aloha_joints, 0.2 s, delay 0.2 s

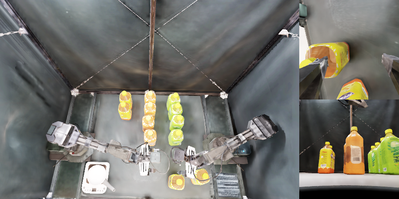R joints 28 -24 30 -10 57 44, -125 -165 243, -7 46 -89, 97 -18 -18, 69. L joints -15 6 4 10 40 -23, -114 -37 236, -7 -65 -76, 100 -1 -8, 69. Camera -214 13 1251, 43 -1 -90, 1 -100 2
[-0.256, 0.103, 0.073, 0.177, 0.700, -0.393, 1.00, 0.485, -0.424, 0.517, -0.171, 0.995, 0.764, 1.00]

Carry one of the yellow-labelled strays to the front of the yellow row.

[-0.336, 0.239, -0.077, 0.272, 0.727, -0.456, 1.00, 0.730, -0.385, 0.476, -0.302, 1.110, 1.027, 1.00]
